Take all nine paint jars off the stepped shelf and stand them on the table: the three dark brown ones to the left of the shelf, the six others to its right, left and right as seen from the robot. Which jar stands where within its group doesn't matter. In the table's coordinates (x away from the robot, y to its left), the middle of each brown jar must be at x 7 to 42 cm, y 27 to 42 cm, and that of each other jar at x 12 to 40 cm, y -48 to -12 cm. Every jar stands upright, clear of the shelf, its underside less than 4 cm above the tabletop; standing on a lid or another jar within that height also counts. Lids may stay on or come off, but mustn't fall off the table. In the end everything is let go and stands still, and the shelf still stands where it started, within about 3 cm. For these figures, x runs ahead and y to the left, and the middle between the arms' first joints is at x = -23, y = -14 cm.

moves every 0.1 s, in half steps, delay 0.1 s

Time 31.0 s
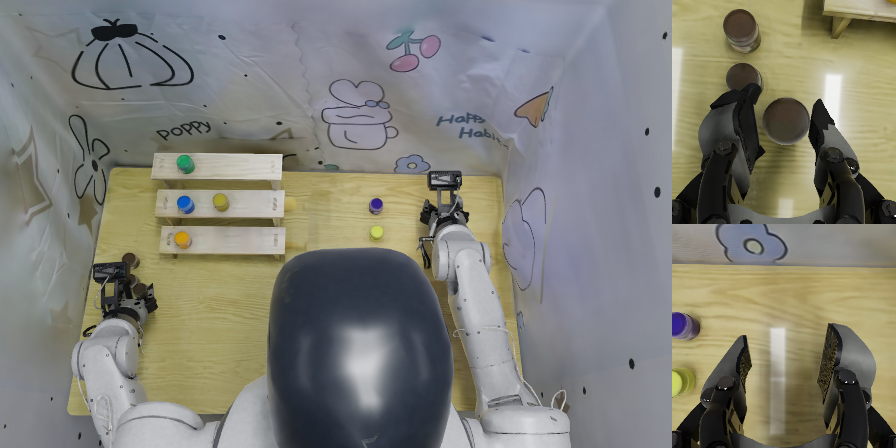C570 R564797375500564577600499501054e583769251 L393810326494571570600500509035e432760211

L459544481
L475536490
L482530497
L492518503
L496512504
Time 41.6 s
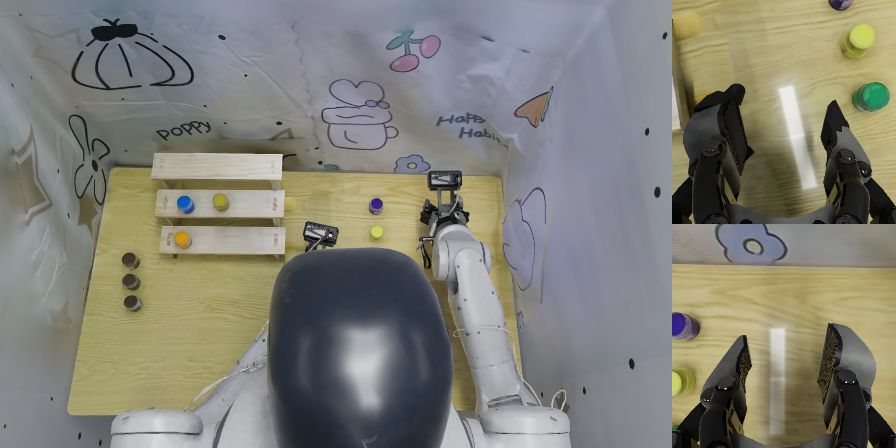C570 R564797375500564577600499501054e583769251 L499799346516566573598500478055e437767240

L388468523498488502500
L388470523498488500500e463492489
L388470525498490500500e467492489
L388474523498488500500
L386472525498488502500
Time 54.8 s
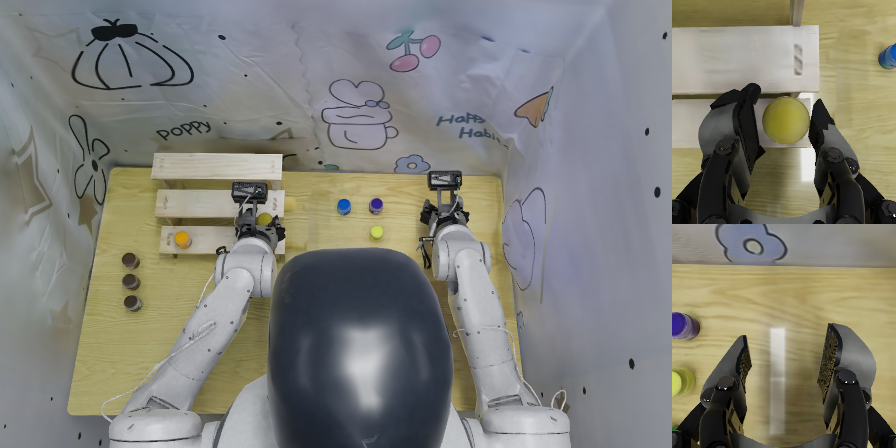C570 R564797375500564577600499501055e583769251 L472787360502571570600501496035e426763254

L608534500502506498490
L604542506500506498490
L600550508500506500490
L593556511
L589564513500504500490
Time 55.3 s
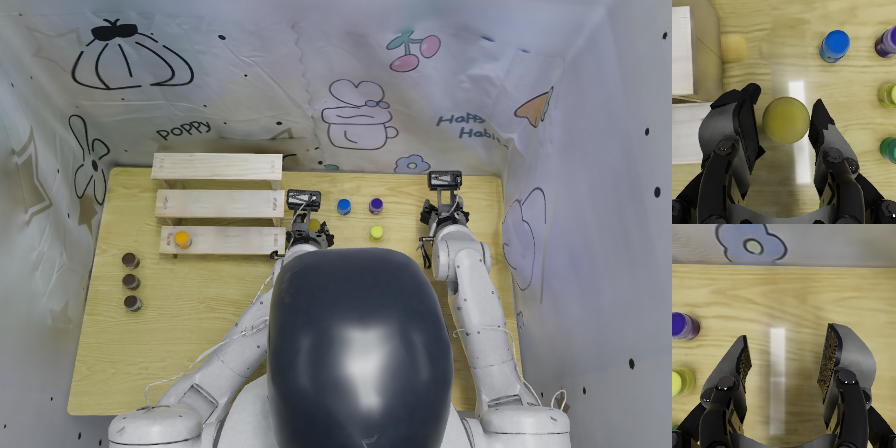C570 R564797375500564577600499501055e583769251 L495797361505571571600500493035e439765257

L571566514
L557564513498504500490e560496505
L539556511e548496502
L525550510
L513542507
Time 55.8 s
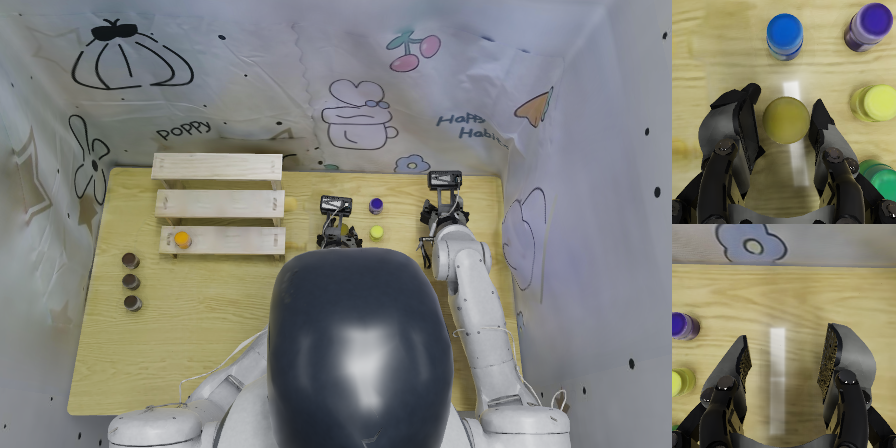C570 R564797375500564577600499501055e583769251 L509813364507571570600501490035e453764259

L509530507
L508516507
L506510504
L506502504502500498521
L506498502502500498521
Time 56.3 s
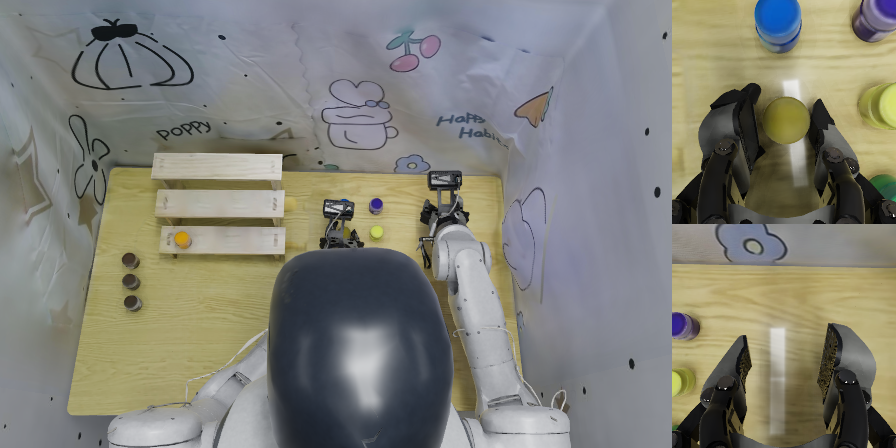C570 R564797375500564577600499501055e583769251 L510820365506571570600501490037e456764260

L506498500500500500515
L506500498e495498508
L504500500e495498508
hold
hold
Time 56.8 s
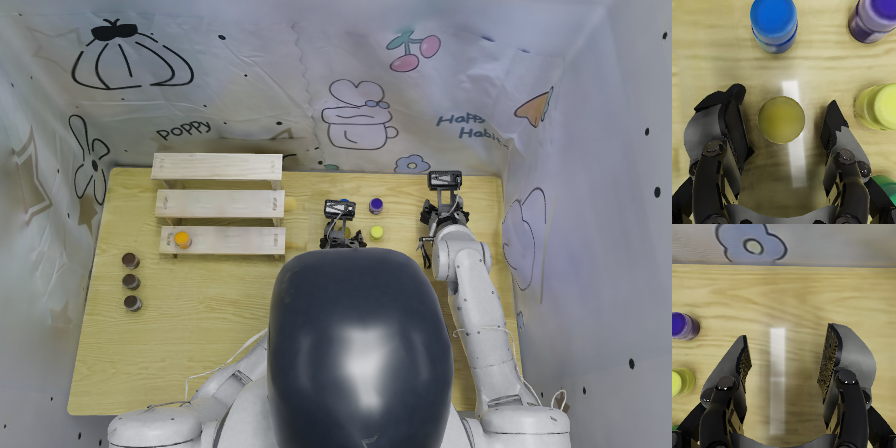C570 R564797375500564577600499501055e583769251 L511820365506571570600500491054e454764260

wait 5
L495482490
L490466479
L466452469
L447448464
L422448466
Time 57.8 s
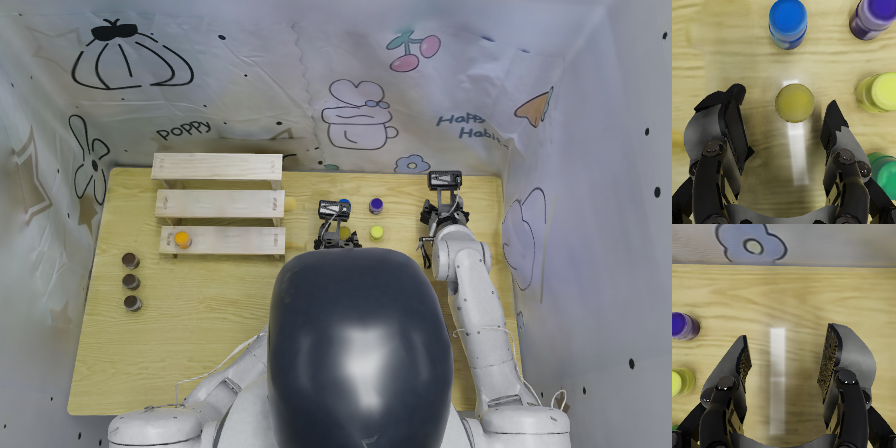C570 R564797375500564577600499501055e583769251 L504811360506571570600501490054e447765256

L410452467500498500500
L400460472
L400464474500496500500e438498449
L394472476e442494447
L391476477500494498500
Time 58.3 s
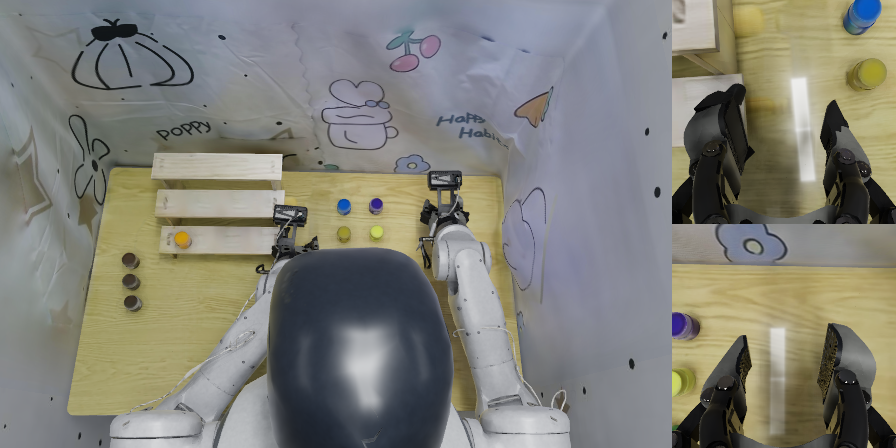C570 R564797375500564577600499501055e583769251 L480800354506571570600500492054e429765246

L389480481500494500500
L391482483500494500500
L389486487
L387488487500496502500
L385490489500494502500
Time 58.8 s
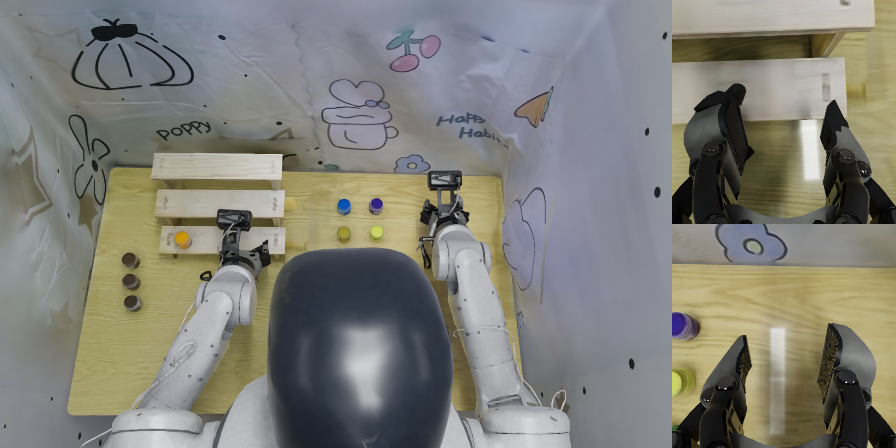C570 R564797375500564577600499501055e583769251 L452796350503571570600500495054e415760235

L386492491
L386496491
L384498493500494502500e477478464
L398502492500494502500e486484471
L416502493
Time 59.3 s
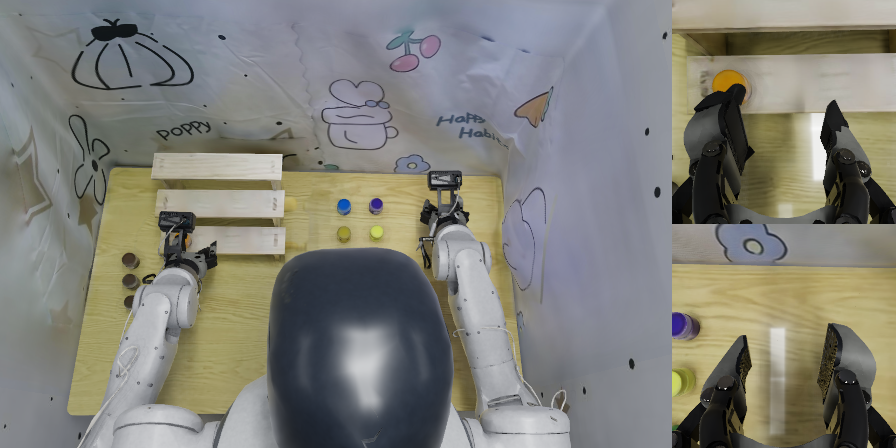C570 R564797375500564577600499501055e583769251 L425794349502570571600500498054e405753227

L440502493
L456500495
L480502496
L492502497
hold
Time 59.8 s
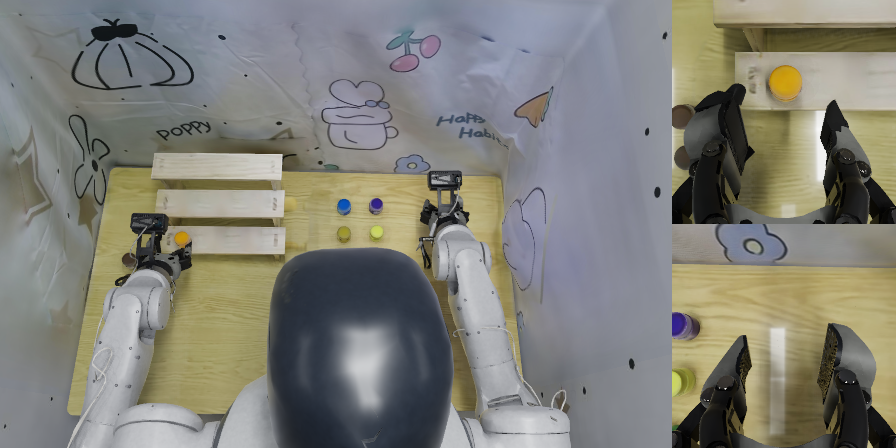C570 R564797375500564577600499501055e583769251 L416794349501570571600500499054e403752226

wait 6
L501520516
L501538532
L501546538
L503544540
L501534532500498500496
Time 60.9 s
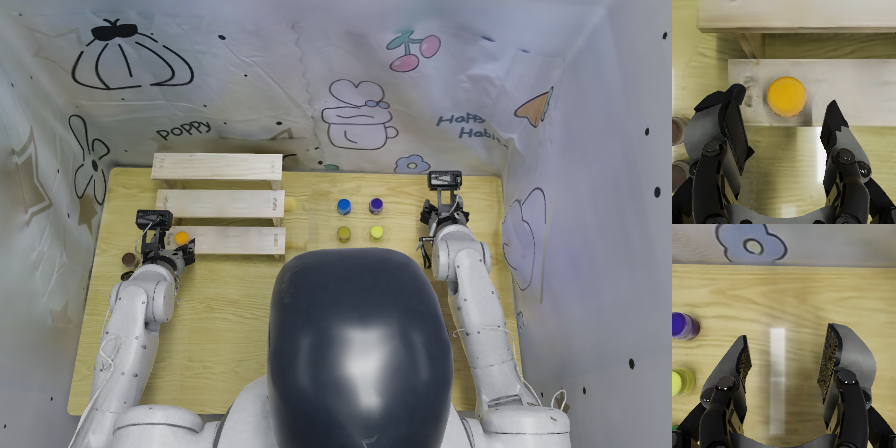C570 R564797375500564577600499501055e583769251 L416802354501571571600500499054e405753230

L502524524
L503512514500500500469
L501506508500500500471
L502502504500500500482
L502502502500500500488
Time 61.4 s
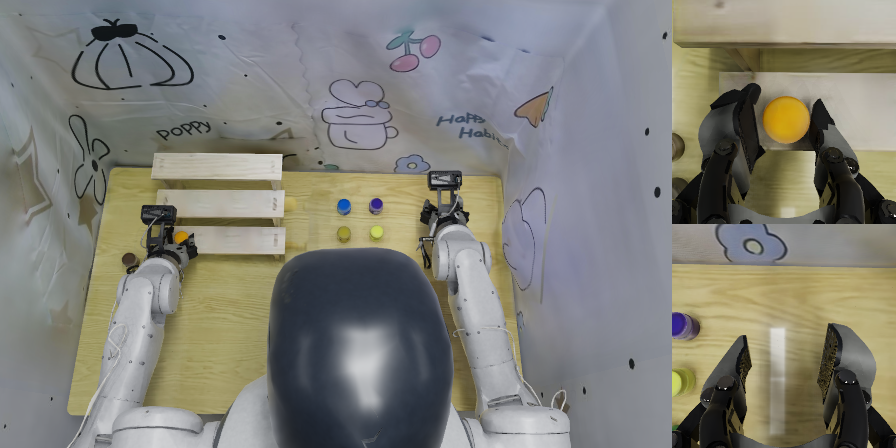C570 R564797375500564577600499501055e583769251 L416806358500571571600500499035e406755234

L502492498500500500488
L502482494500500500488
L500470478
L497462462
L497458458
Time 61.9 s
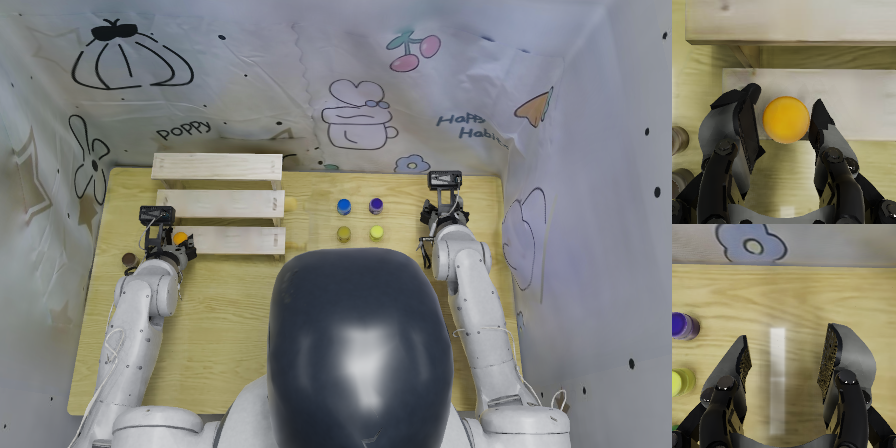C570 R564797375500564577600499501055e583769251 L417801354500571571600500499035e405754231

L499456460
L500474478
L498494494
hold
hold
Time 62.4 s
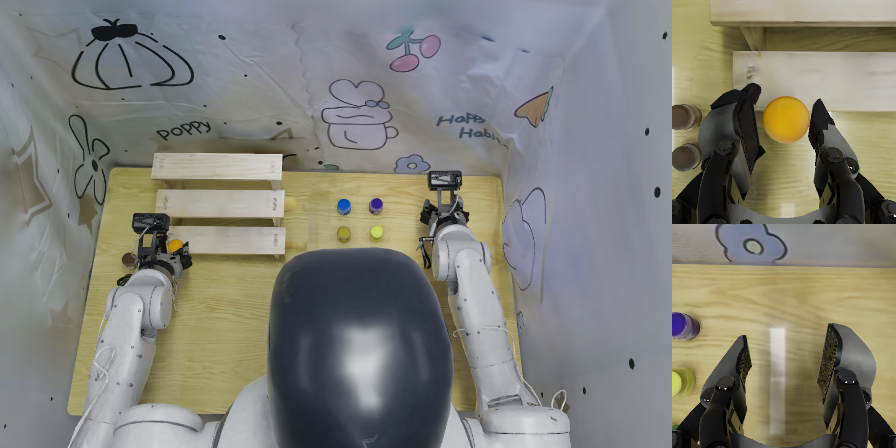C570 R564797375500564577600499501055e583769251 L417795349500571571600500499035e404752226

L520502498
L540504497
L574504498
L592504499500504498490
L610506499500506498490
L612506499
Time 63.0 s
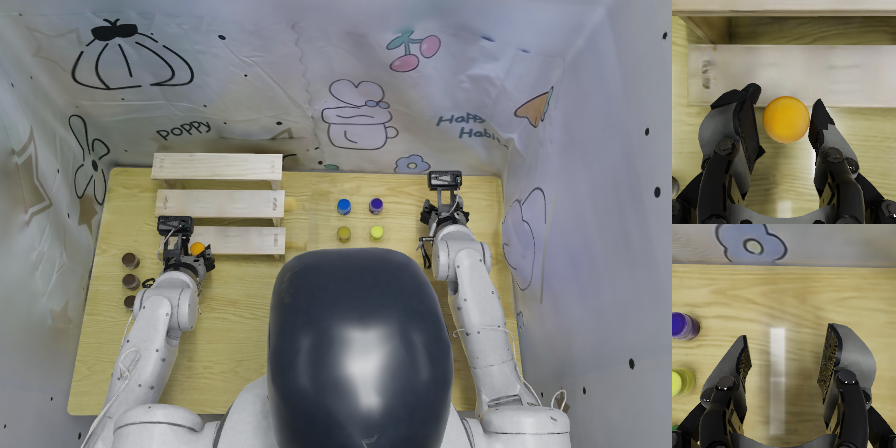C570 R564797375500564577600499501055e583769251 L431797348500571570600501499035e408755227

L620506499502506498490
L620504499502506498490
L619506497500506498490e563532521
L619508497500506498490e567530521
L618510499
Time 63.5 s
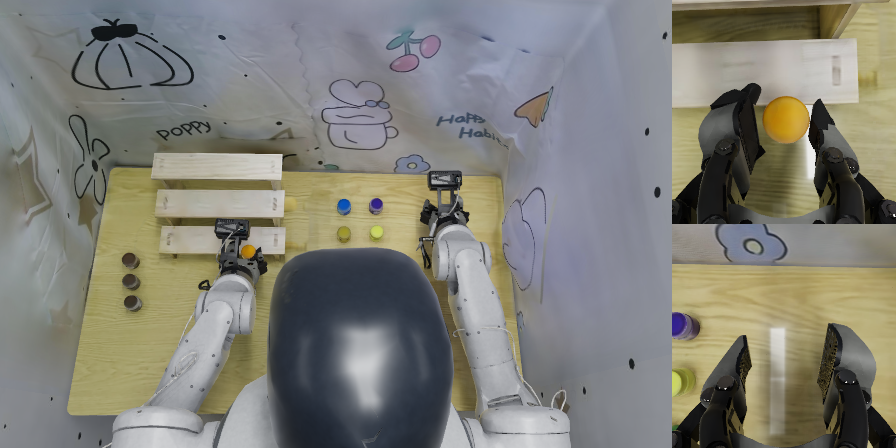C570 R564797375500564577600499501055e583769251 L462800347502571570600501495035e421762233

L618510499500506498490
L618512499500506498490
L614516499500504500490
L616524499500506500490
L614528501
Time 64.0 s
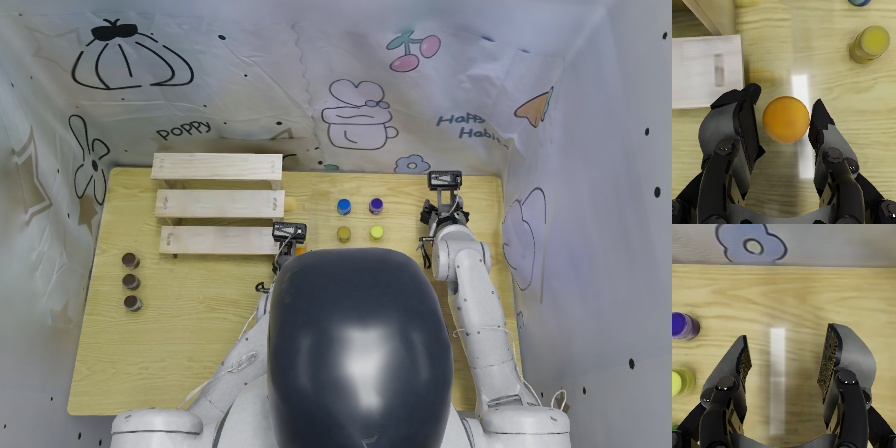C570 R564797375500564577600499501055e583769251 L488804346505571570600501493034e436766239

L596532502e573504514
L584534505e565500509
L560540505
L546540506
L526536506
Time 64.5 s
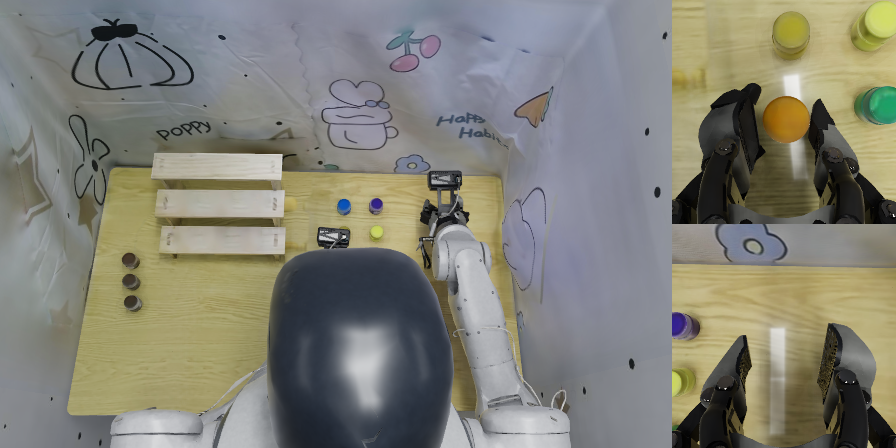C570 R564797375500564577600499501055e583769251 L509815347506571570600501491034e451767242

L516528505
L508518507
L506510504
L504502504502502498522
L504500504500502498522
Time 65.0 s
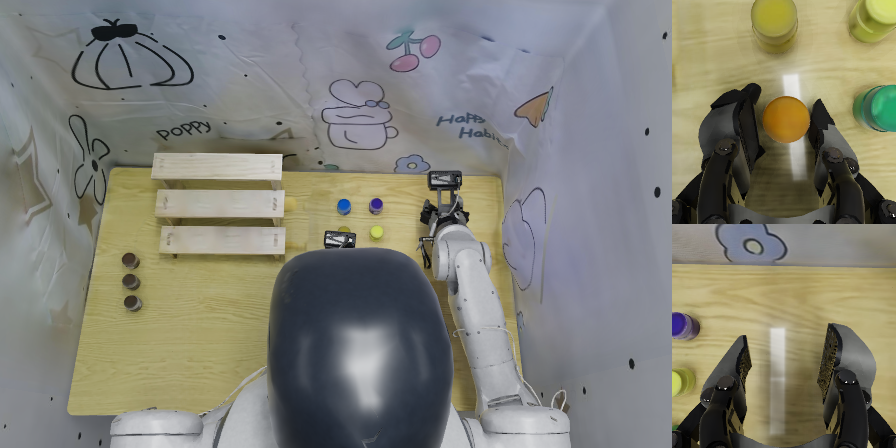C570 R564797375500564577600499501055e583769251 L511819347507571570600500490039e454767243

L500500502500500500515
hold
hold
hold
L500486494
L499474486
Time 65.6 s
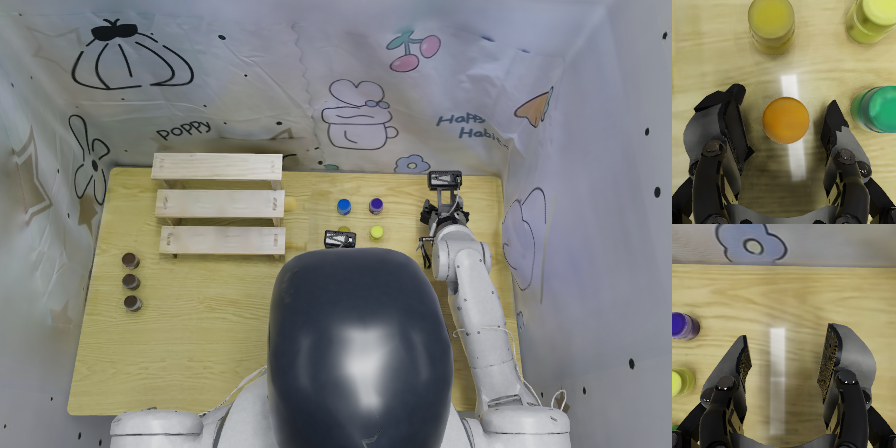C570 R564797375500564577600499501055e583769251 L511819347507571570600500491054e453767243

L498452472
L497438462
L499436464
L499442466
L498458474e504498472
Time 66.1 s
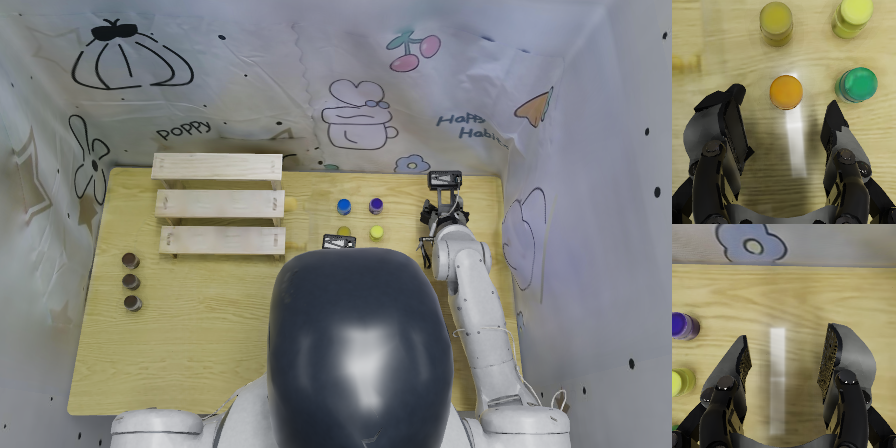C570 R564797375500564577600499501055e583769251 L510805339506571570600501491054e450767239

L501470482e510498473
L501488488
L502494496
hold
hold
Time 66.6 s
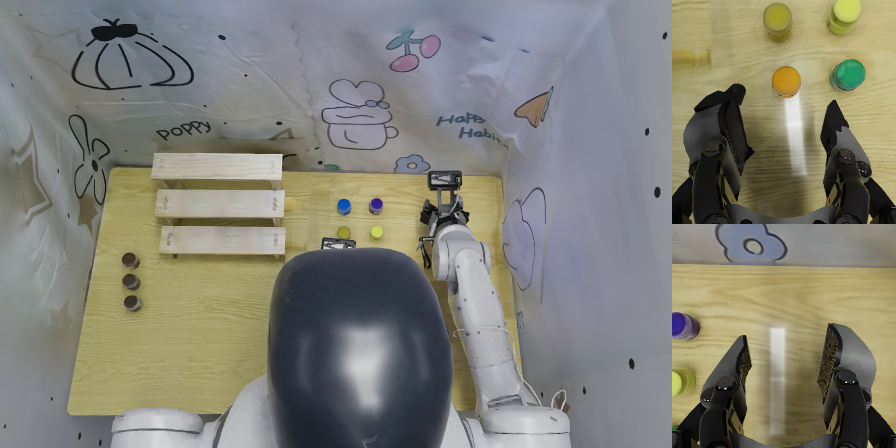C570 R564797375500564577600499501055e583769251 L510801337506571570600500491054e451767235

hold
hold
hold
hold
hold
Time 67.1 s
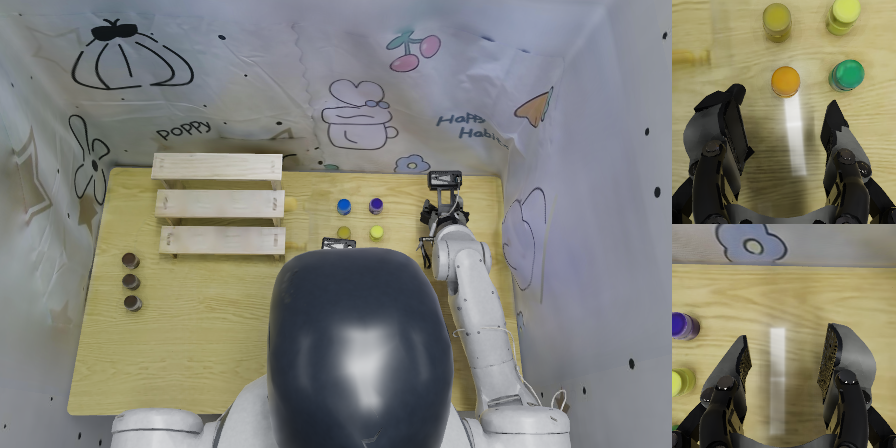C570 R564797375500564577600499501055e583769251 L510801337507571570600500490054e451767235

hold
hold
hold
hold
hold
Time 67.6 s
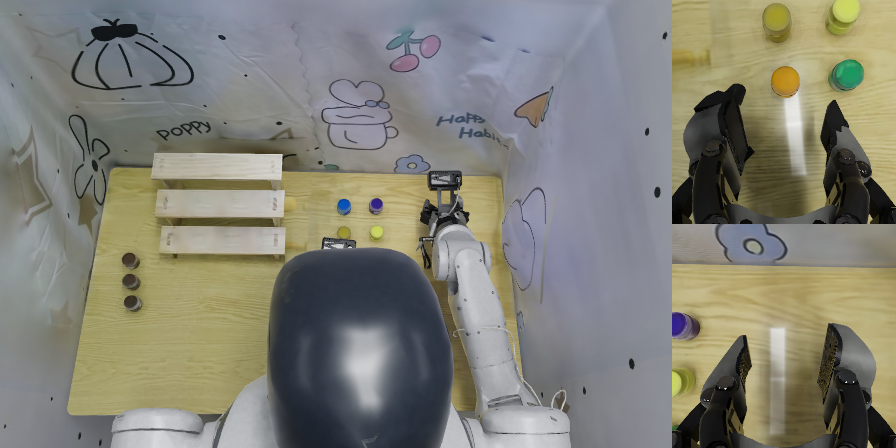C570 R564797375500564577600499501055e583769251 L510801337507571570600500490054e451767235

done
